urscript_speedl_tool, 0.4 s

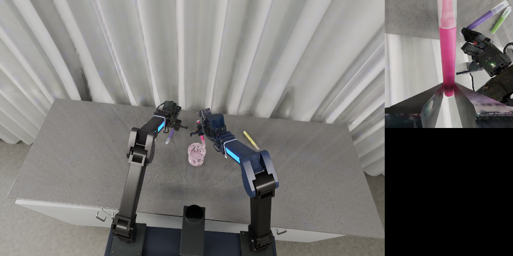R 55 921 585, -43 58 69, -89 -16 -42, 14. L -73 1071 671, 19 90 39, -92 3 39, 14. Camera 1125, 2 85 52, 100 -2 0

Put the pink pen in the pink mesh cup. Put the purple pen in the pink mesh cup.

speedl(in_tool([0.006, 0.080, -0.037, -0.37, -0.47, -0.29]), a=5) # right
rq_move(255) # right
speedl(in_tool([-0.009, -0.014, -0.027, 0.05, -0.09, 0.04]), a=5) # left
rq_move(255) # left
